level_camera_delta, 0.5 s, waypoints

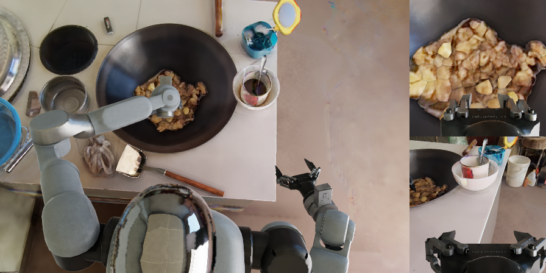R 304 1100 270, -19 60 78, 97 1 23, 102. L -123 1274 552, -2 94 35, 100 0 3, 48. Camera 1211, 1 95 31, 100 -1 0

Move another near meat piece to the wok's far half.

R450505499497483497484 L501543516500500500494
